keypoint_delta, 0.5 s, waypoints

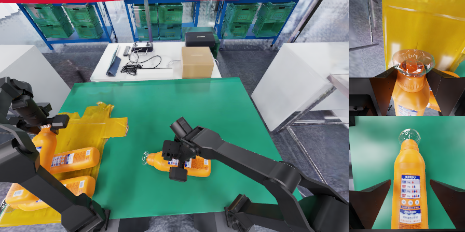R -5 573 197, -42 90 6, 13 -1 99, 86. L -543 520 292, -17 98 -10, 96 19 21, 48. Camera 641, 0 80 59, 100 0 0

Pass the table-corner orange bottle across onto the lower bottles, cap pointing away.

R493524501501500499501501499 L500529502457492486542508504
